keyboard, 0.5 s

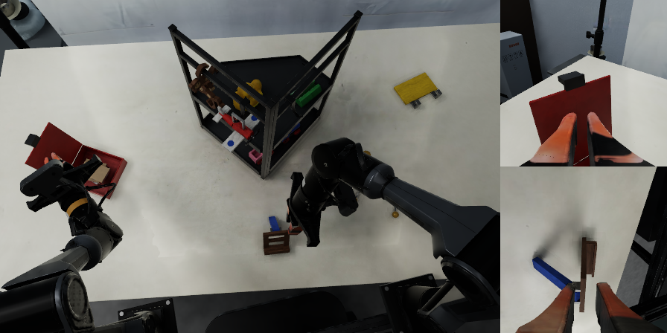R 89 765 121, -23 90 -36, 12 -34 -93, 21. L -429 723 252, -61 25 75, 78 -2 63, 9. Camera 874, -1 95 31, 100 1 0

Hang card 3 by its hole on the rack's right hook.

L> d7 f25 w4 k14 e8 l12 z21
